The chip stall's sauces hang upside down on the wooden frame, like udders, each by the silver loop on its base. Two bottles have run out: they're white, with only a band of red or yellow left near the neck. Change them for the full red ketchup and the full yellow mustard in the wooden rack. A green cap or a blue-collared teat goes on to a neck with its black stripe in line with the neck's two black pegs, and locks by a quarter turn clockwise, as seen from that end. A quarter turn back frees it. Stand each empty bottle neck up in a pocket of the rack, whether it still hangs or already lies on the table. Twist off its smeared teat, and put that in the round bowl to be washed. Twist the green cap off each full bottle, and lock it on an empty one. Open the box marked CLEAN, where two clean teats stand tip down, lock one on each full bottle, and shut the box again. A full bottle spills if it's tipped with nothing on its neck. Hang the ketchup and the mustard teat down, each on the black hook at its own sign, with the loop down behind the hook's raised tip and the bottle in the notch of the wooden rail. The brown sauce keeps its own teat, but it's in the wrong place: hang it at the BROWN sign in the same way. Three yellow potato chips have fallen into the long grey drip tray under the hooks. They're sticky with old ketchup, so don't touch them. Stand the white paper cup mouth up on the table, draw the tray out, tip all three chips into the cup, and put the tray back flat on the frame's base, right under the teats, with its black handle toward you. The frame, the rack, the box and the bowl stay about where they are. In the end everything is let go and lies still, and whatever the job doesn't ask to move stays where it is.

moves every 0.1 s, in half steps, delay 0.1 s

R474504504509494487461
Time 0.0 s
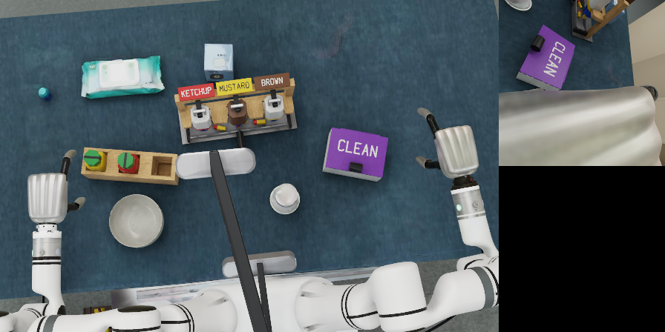C579 R599837327437567539492444582103e628775250 L405843305537579549494450586103e391774225

R447508507518488476461
R427506509522484474485
R427506511524486474500
R423506509522486474500
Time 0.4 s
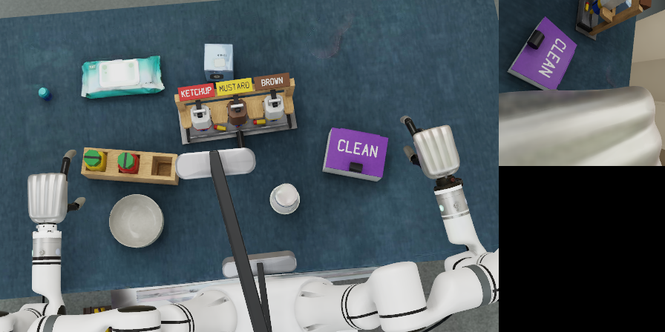C579 R587839329448573545472436572063e626780252 L405843305537579549494450586103e391774225

R423508507522486476500
R449504505513490487500
R451504506513490485500
R441506509518490476500
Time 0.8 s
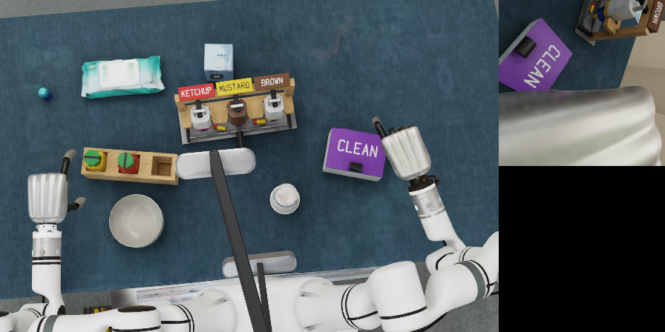C579 R576840330456574550457433561063e623787255 L405843305537579549494450586103e391774225

R445504503511490485500
R447506503511490485500
R437506506518490478500
R445506503513490485500
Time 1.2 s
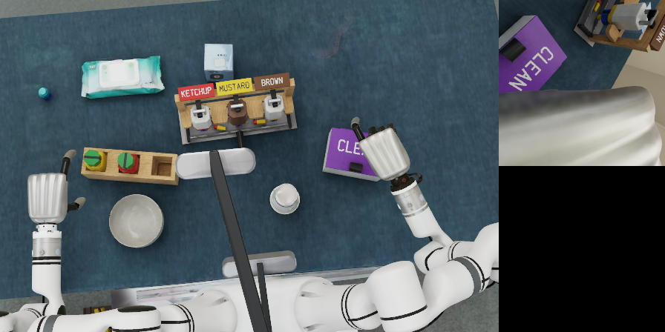C579 R564842331464575556443435550063e620791259 L405843305537579549494450586103e391774225

R447506505513490485500
R439508509518488476500
R447506503514490483500
R449506505514490483500
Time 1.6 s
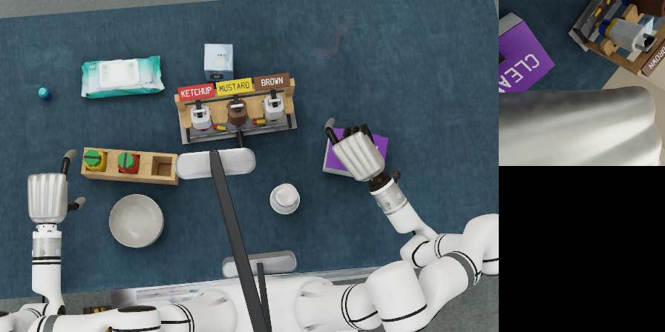C579 R553843332469573561432438539063e617796263 L405843305537579549494450586103e391774225

R437508508518488476500
R449504503514490483500
R453504504514490483500
R443508509520488476500
